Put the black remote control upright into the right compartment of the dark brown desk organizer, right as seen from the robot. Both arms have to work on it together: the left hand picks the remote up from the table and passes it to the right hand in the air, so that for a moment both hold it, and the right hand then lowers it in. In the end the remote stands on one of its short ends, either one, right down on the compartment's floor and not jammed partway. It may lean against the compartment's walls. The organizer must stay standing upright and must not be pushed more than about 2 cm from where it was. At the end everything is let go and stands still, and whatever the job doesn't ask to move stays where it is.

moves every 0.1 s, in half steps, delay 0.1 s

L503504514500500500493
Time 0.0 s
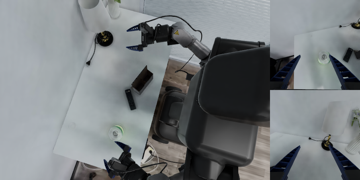C580 R486697358404528501502501600102e608688321 L466701199431559542552500585102e571690171

L505508530500500500493
L513516559498504498492e512494493
L520524579494508496495e507492488
L531536601488520491493
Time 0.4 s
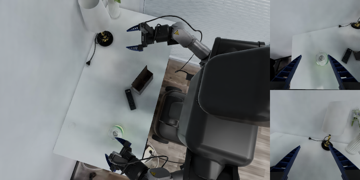C580 R486697358404528501502501600102e608688321 L467704207432561541553501585093e572690172

L536538614485524489495
L536536618486526491494e452510498
L538540618485528489500e443506491
L541548610483530489494
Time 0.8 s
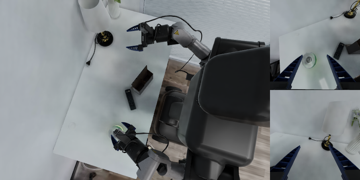C580 R486697358404528501502501600102e608688321 L474712229444570544566505575085e566692174

L541548610485530489500
L543554608485530487494e427508518
L543558606485532487500e417502514
L543568594483540487494
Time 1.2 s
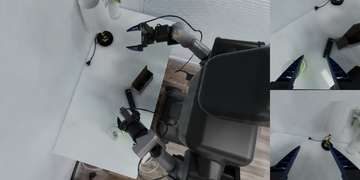C580 R486697358404528501502501600102e608688321 L483723251461580546580506559078e552694178

L541574590485542485500
L529570565487536485500e427490520
L520562543491530486500e428482504
L505546516494516494500
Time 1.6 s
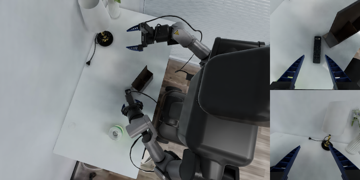C580 R486697358404528501502501600102e608688321 L491738267483587546594501535073e539693183

L502530506498506500500
L502514502e488494491
L502506500e486494491
hold
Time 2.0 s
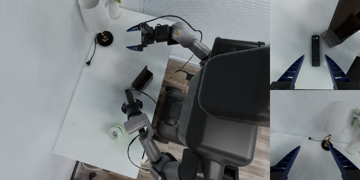C580 R486697358404528501502501600102e608688321 L491743268486588545595500530073e534692182

hold
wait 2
L500514502
L502530506
L504550506498502498500
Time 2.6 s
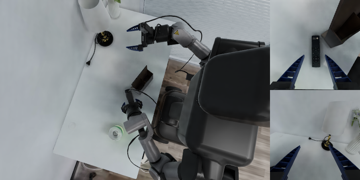C580 R486697358404528501502501600102e608688321 L491745269485588545595500530073e533691182

L504562504e496498500
L502552500e496498498
L502538498
L500522500500500500460
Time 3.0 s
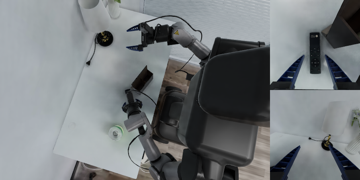C580 R486697358404528501502501600102e608688321 L491755269487588545596500529073e533691182

L502514500500500500460
L500506500500500500460
L502502500500500500461
L502502498500500500461
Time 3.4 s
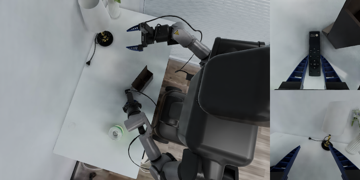C580 R486697358404528501502501600102e608688321 L491757270486588545596500529040e534692182

L502502498500500500461
hold
hold
hold
R501498488500500500487 L502488500
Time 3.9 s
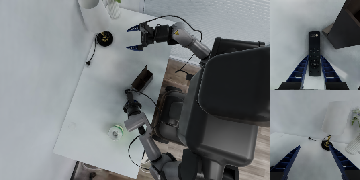C580 R486697358404528501502501600102e609688320 L491758270486588545596500529040e534692182

R503494476500500500487 L502472500
R507490448496496500486e528490497 L496444504508498504490
R511486429494492498492e538486500 L492422508516496509490
R514486409490484496490 L492420508527490517490
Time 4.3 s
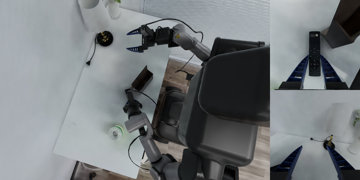C580 R487695351404528500501503600085e611687319 L492750270485587548595500530040e535691180

R513482399486480499493 L492424508537486520490
R513482397484480497489 L496430506541486520490
R513482397484480495492e521484519 L494432506541486520490
R509480397482476495489e516484531 L494434508541488520490
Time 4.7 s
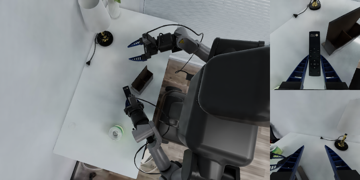C580 R489692331406529484488514598073e615686318 L490735272469568567592504539040e547691171

R509486395482472495493 L494434508541488520490
R505486398480472493490 L493436510541488520490
R503484396476470491493 L493436512541488520490
R497486406476466491489 L493442514541488520490
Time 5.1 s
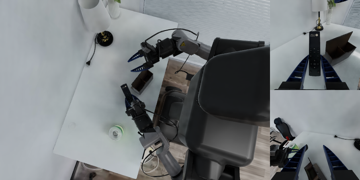C580 R491689309412529462471530591060e614684324 L489720275454539580588504548040e560689166

R492492420475464489492 L495444516541490518490
R487498447481472489500 L495454516535494514490
R486500465486478491500 L495460516529496513490
R489502477492486494500 L495468514516498507490
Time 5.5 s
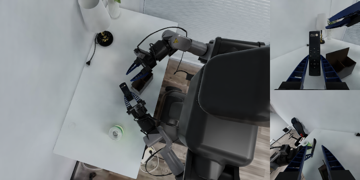C580 R490687295426527439455547576051e605686331 L488710277446510583584501555040e564689166

R489504487496492498500 L495476512508498504490
R496502492 L496482508
L496488502
L498494500
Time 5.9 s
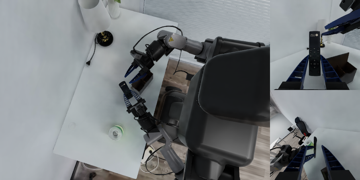C580 R488687292429526434452550572051e600686333 L487707279445504583583500556040e563690168

L498494500
L498494500
L498494500
L498494500
L498496500
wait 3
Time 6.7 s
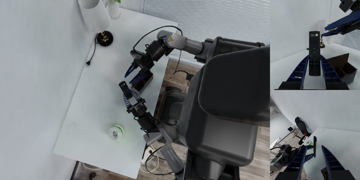C580 R488687292429526434452550572051e600686333 L487706279444504583583500556040e563690168

hold
R490504493
R481510485
R471512473498502502500
R464512466
R470508467
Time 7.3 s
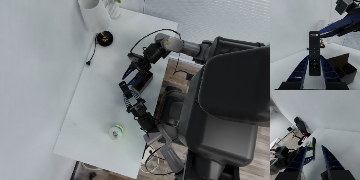C580 R484690289429526435452550572051e597687331 L487706279444504583583500556040e563690168

R477504477
R483502487500500502460
R490500493500500502460
R496500496498500500464
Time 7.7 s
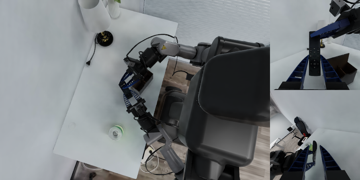C580 R480691284429526434451549572028e593689329 L487706279444504583583500556040e563690168

R498500498498500500482
R500498498500500500487
R500498498500500500487
R500498498500500500487
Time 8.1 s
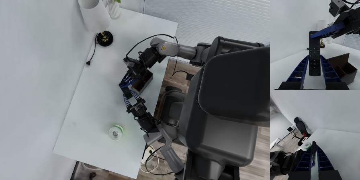C580 R479691284429526434451549572014e593689329 L487706279444504583583500556040e563690168

L500500502500500500517
L500500502500500500517
L500500500500500500515
hold
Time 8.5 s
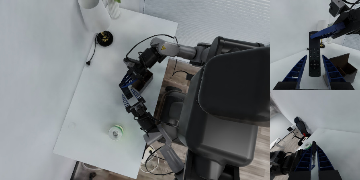C580 R480691284429526434451549572014e593689329 L487706279444503583583500556055e563690168

hold
hold
hold
R504498506 L513500481500500500516
R508498510 L524498465500500500516
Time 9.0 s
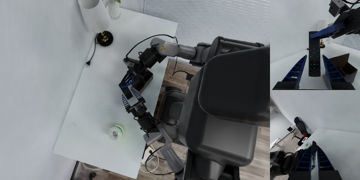C580 R480691284429526434451550572014e593689329 L487706279444503583583500556060e564689167

R532498530508500506490 L534498452500500498509
R554498545517500511490 L537496448
R583500560525498515490 L532500456
R603500567527498517490 L524500465
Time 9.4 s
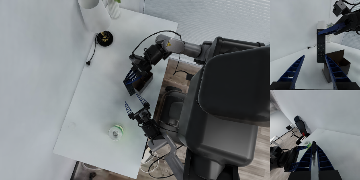C580 R488689290428526435447540575014e602686330 L493705269444504583583500556072e568684159

R612508571529498517490 L517498477
R616514568531498514490 L511498485
R593524561531500513490 L506498494
R569530555529500513490
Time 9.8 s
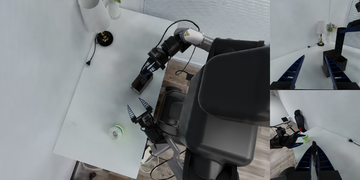C580 R509690302426529439440515579014e623678328 L496705265444504583583500556072e570680155

R536526534516500509490
R511526523
R500514510
R500506504
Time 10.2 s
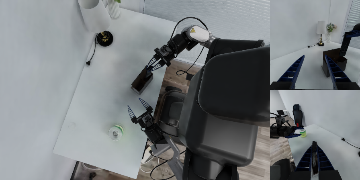C580 R516695309425531442440504580014e629675324 L497705265444504583583500556072e570680155

hold
hold
R502512500
R504524500
R504544500
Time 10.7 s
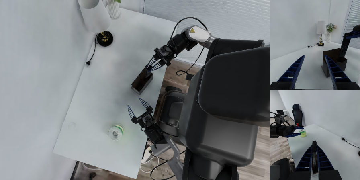C580 R516696309425531442440503580014e629675324 L497705265444504583583500556072e570680155

R504560500
R502566498
R502564498500498498490
R502564498
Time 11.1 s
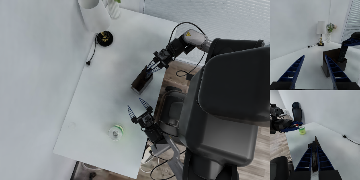C580 R516708309425531442439503579014e628677320 L497705265444504583583500556072e570680155

R502564498
R502556498
R502546498
R500532498
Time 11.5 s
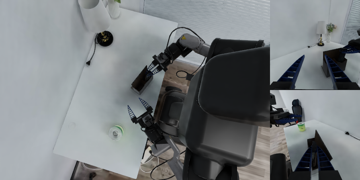C580 R517720309426532441439503579014e625680319 L497705265444504583583500556072e570680155

R500524498e498498508
R500516500e503494512
R504512500
R502504500
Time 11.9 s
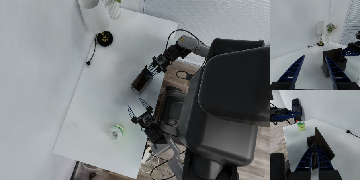C580 R517724308426532441439503579014e624680319 L497705265444504583583500556072e570680155

hold
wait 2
R500502502500500500514
R500502502500500500514
R500500500500500500512
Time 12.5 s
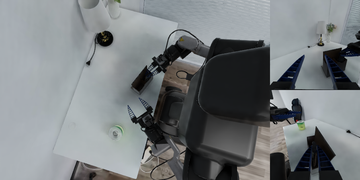C580 R517724308426532441439504579020e624680319 L497705265444504583583500556072e570680155

hold
hold
hold
hold
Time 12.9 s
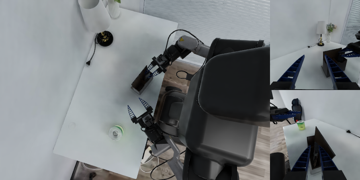C580 R517724308426532441439504579027e624680320 L497705265444504583583500556072e570680155

R510498507
R519494515
R538488530
R550480542
R554480547
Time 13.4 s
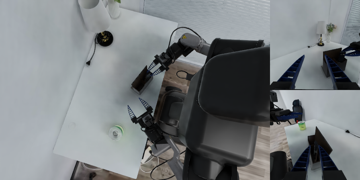C580 R522722312426531441439504579027e627678320 L497705265444504583583500556072e570680155

R554480547
R544488538
R531492528e523472519
R517496515e515478515
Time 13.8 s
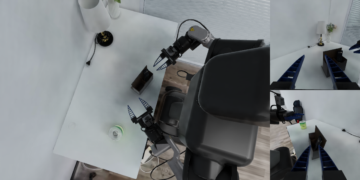C580 R531718320425531441439503579027e632673322 L497705265444504583583500556072e570680155

R510504504
hold
hold
hold
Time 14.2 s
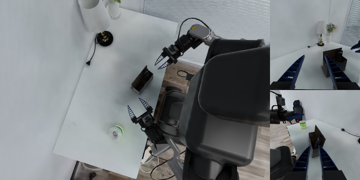C580 R533718321426531441439503579027e633671324 L497705265444504583583500556072e570680155

hold
hold
hold
hold
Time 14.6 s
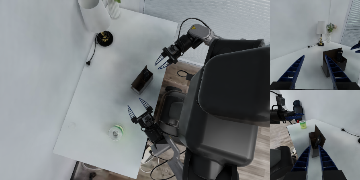C580 R533718321426532441439503579027e633671324 L497705265444504583583500556072e570680155

hold
hold
hold
hold
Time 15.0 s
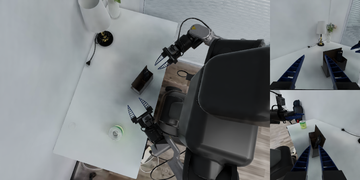C580 R533718321426532441439503579027e633671324 L497705265444504583583500556072e570680155

hold
hold
hold
hold
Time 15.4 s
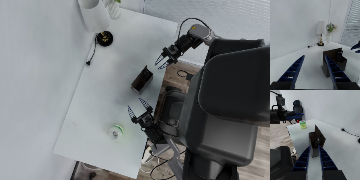C580 R533718321426532441439503579027e633671324 L497705265444504583583500556072e570680155

done
